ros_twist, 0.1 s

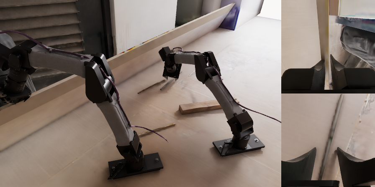R 606 -145 19, 59 -40 -70, -56 -83 0, 52. L 199 634 248, 11 50 -86, 74 54 41, 10. Camera -541 340 746, 80 -19 -57, -23 -97 0

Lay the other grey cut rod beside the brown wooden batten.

right_twist: {linear: {x: 0.000, y: 0.000, z: 0.000}, angular: {x: 0.00, y: 0.00, z: 0.00}}
right_gripper: {position: 0.052}
left_twist: {linear: {x: 0.000, y: 0.000, z: 0.000}, angular: {x: 0.00, y: 0.00, z: 0.00}}
left_gripper: {position: 0.000}
